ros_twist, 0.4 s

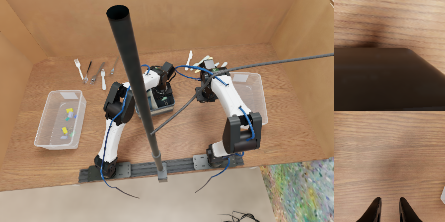R 268 -232 164, 16 0 -99, 0 -100 0, 19. L 380 -38 50, 14 -7 -99, 19 -98 10, 33. Camera -188 -23 965, 46 -2 -89, -9 -100 -2

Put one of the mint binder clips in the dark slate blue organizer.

right_twist: {linear: {x: 0.000, y: 0.000, z: 0.000}, angular: {x: 0.00, y: 0.00, z: 0.00}}
right_gripper: {position: 0.019}
left_twist: {linear: {x: 0.001, y: 0.003, z: -0.001}, angular: {x: 0.00, y: 0.00, z: 0.00}}
left_gripper: {position: 0.029}
